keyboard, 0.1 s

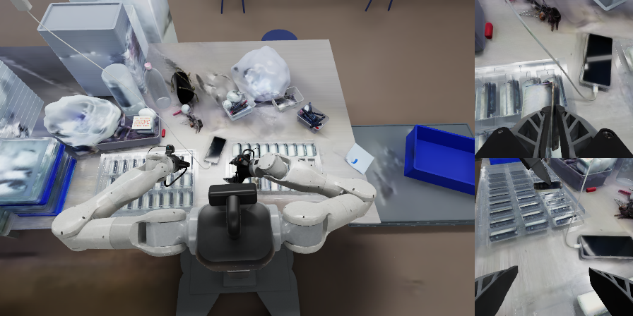R -51 1076 484, -72 66 22, 29 0 96, 78. L -284 1086 536, 13 85 52, 99 -8 -12, 6. Camera 1232, -1 89 46, 100 2 0

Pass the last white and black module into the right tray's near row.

R> a8 r3 w1 e1 L> d25 r2 s8 e2 x6
